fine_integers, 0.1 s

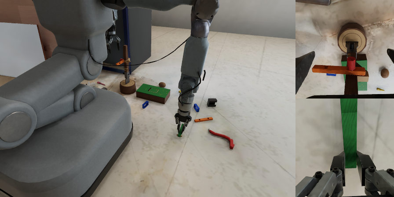R 74 -523 34, -14 -1 -99, 0 -100 0, 17. L 421 110 311, -9 -10 -99, 99 -10 -8, 101. Camera -670 -640 755, 76 33 -56, 40 -92 0
7397,-52314,3354,31288,58,-2242,1685,42127,10975,31139,23055,21025,-2167,10122

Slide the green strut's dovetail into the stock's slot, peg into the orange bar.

7654,-51944,5476,31349,21,-2206,0,42126,10973,31138,23049,21021,-2170,10140
